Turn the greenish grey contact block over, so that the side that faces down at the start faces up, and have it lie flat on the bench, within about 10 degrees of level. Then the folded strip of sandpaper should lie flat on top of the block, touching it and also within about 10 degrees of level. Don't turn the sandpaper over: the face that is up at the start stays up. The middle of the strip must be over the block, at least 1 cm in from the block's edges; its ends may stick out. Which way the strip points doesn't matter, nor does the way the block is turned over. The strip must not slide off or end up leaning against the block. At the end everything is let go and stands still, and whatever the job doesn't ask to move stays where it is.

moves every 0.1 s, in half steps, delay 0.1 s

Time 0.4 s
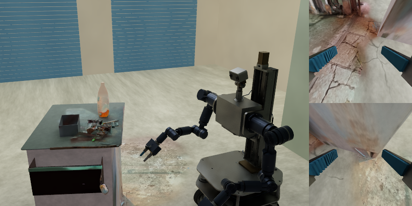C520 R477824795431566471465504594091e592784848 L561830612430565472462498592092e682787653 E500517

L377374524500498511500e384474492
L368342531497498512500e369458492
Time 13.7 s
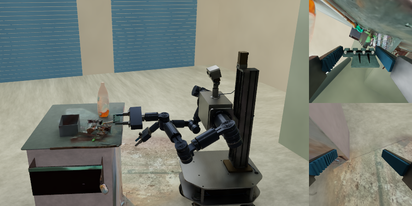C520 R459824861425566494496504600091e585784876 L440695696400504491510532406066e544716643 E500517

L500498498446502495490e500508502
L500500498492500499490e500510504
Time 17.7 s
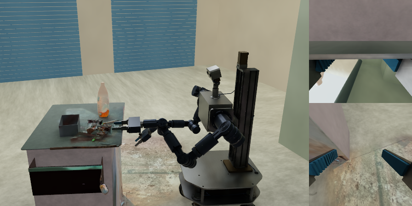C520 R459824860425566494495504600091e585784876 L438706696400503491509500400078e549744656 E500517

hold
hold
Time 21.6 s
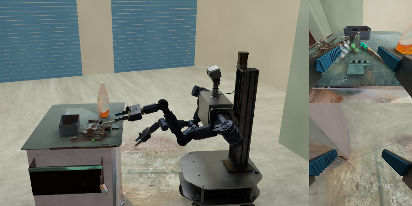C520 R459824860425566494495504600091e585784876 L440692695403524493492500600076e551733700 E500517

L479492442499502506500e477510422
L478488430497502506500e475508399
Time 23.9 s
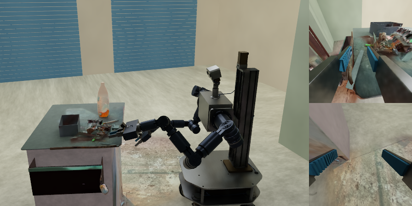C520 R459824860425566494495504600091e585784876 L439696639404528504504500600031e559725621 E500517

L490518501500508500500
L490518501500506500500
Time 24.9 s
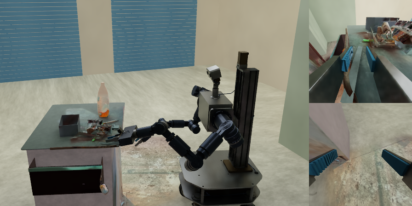C520 R459824860425566494495504600091e585784876 L436703640405528514514500599027e561727619 E500517

L496508500500502500500
L496506502
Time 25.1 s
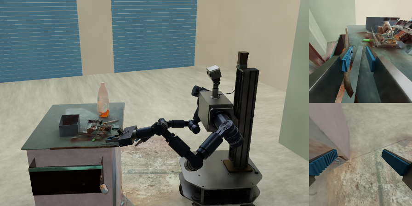C520 R459824860425566494495504600091e585784876 L435704640405527514514500599027e561728619 E500517

L498506500500502500500
L498504500
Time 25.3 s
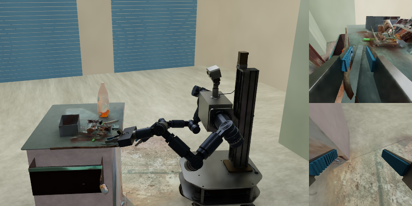C520 R459824860425566494495504600091e585784876 L435704640405528515515500599027e561728619 E500517

L498504500500502498500
L498504500
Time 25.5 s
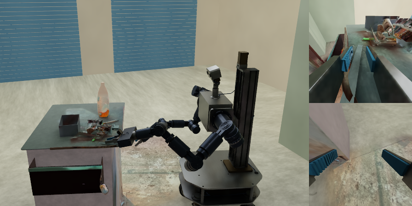C520 R459824860425566494495504600091e585784876 L435705640405528515516499599027e561728619 E500517

L498504500
L498504502
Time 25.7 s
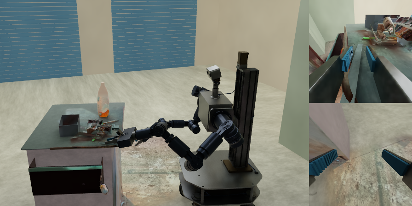C520 R459824860425566494495504600091e585784876 L434706640405528516516499599027e561728619 E500517

L498504500
L498504500
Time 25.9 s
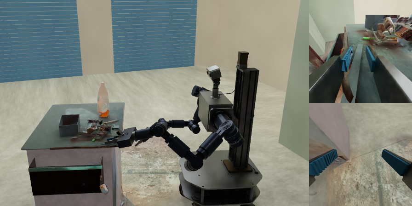C520 R459824860425566494495504600091e585784876 L434706640405528516516499599027e561728619 E500517

L500506500
L500506500
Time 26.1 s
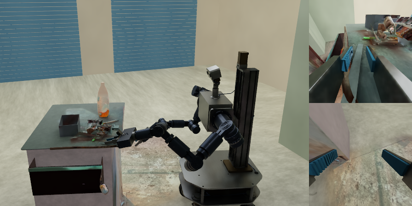C520 R459824860425566494495504600091e585784876 L434706640405528516516499599027e561728619 E500517

L498504500
L498504500
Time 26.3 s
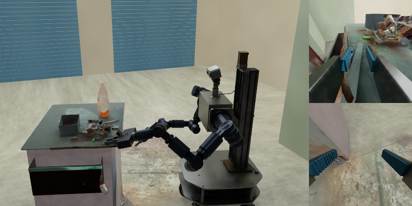C520 R459824860425566494495504600091e585784876 L434707640405528516516499599027e561728619 E500517

hold
hold
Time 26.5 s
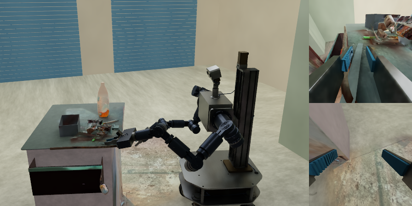C520 R459824860425566494495504600091e585784876 L434707640405528516516499599027e561728619 E500517

hold
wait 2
L500502500500502500473
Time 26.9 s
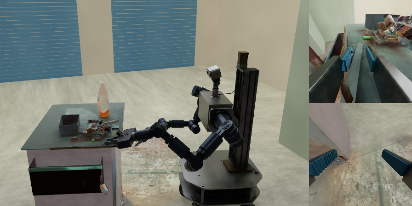C520 R459824860425566494495504600091e585784876 L434707640405528516516499599027e561728619 E500517

L500502500500502500473
L500500500500500500491
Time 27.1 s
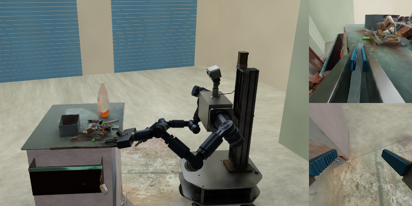C520 R459824860425566494495504600091e585784876 L434706640405527516517499599010e561728619 E500517

L500500500500500500491
L500500500500500500491
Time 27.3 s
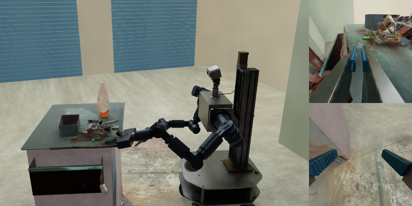C520 R459824860425566494495504600091e585784876 L434706640405527516517499599010e561728619 E500517

L504488504
L507478509
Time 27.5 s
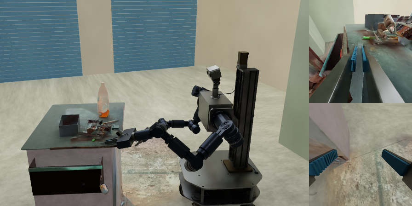C520 R459824860425566494495504600091e585784876 L434706640405528516517499599010e561728619 E500517

L507476511
L507476511
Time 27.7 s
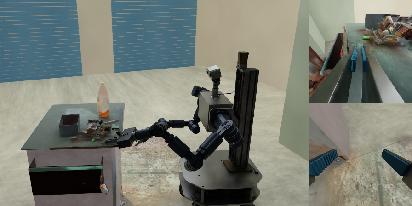C520 R459824860425566494495504600091e585784876 L434705640406529516516499599010e561727619 E500517

L507474511
L507476509
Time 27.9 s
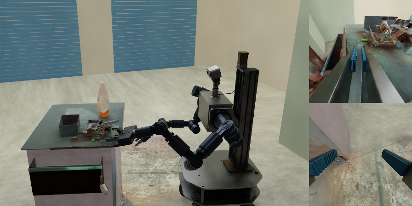C520 R459824860425566494495504600091e585784876 L435703642406529516516499599009e560726620 E500517

L507476507
L508472505
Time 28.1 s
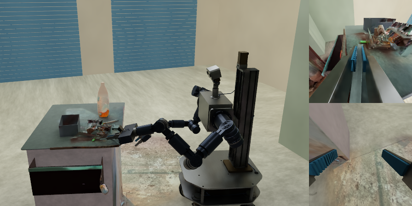C520 R459824860425566494495504600091e585784876 L436700642406529516516499599009e560725620 E500517

L508470501
L506472501
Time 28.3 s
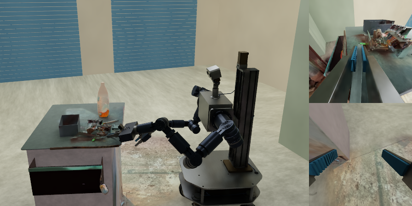C520 R459824860425566494495504600091e585784876 L437697643405529516516499599009e559723620 E500517

L506472503
L508472503
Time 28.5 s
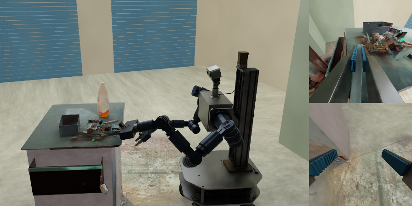C520 R459824860425566494495504600091e585784876 L438694643405528516516499599009e559721620 E500517

L508472503
L506476501e491494509
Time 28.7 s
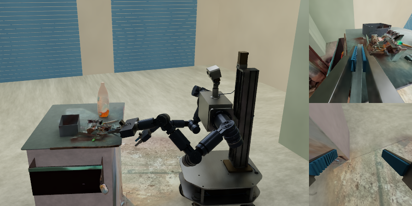C520 R459824860425566494495504600091e585784876 L438691643405528516516499599009e558720620 E500517

L502488500e493502509
hold
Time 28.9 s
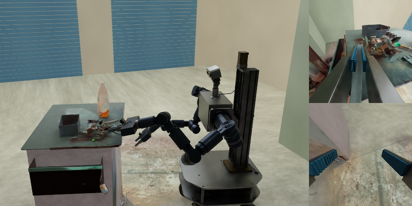C520 R459824860425566494495504600091e585784876 L439689644406528516517499599009e558719620 E500517

hold
hold
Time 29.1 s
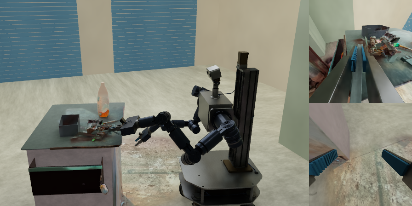C520 R459824860425566494495504600091e585784876 L439689644405528516517499599009e557719621 E500517

hold
L495502562500514502492e491500511
L492508702500540502492e468494539
L508512798500558500492e454486562
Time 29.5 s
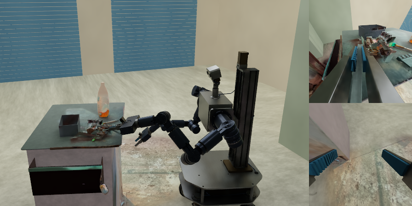C520 R459824860425566494495504600091e585784876 L438690655407528524525500597009e556719623 E500517

L523508739500548500492e463488555
L515502600500520500492e486494523
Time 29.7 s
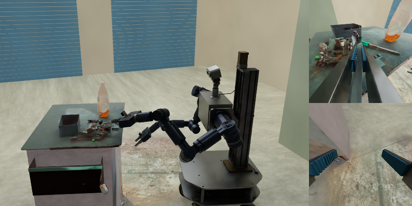C520 R459824860425566494496504600091e585784876 L440692686414528543544500590009e551717629 E500517

L504500518
hold
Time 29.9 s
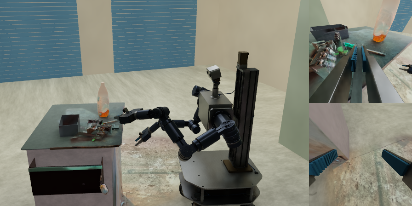C520 R460824861425566494496504600091e586784876 L441692695417528548550500587009e549717632 E500517

hold
hold
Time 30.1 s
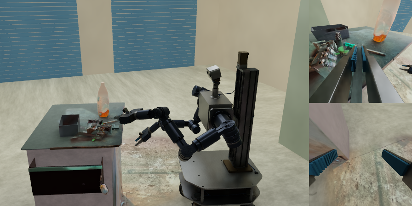C520 R459824861425566494496504600091e585784876 L441692695417528548550500587009e549717632 E500517

hold
L496508504500506500492
L491518507500512500492
L491518507500512500492
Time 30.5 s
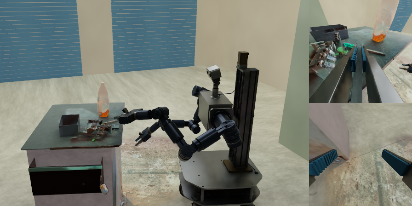C520 R459824861425566494496504600091e585784876 L440692696418528550553501585009e549717632 E500517

L492516505500510500492
L494514503502510500492e495514516
